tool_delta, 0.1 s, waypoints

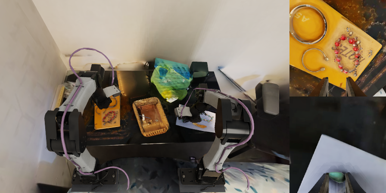R 234 875 378, -36 93 -7, -15 2 99, 17. L -190 766 408, 8 99 5, 63 -1 -78, 18. Camera 893, 1 86 52, 100 -1 0

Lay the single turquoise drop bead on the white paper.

R500500500500500499513 L500500500500499501499
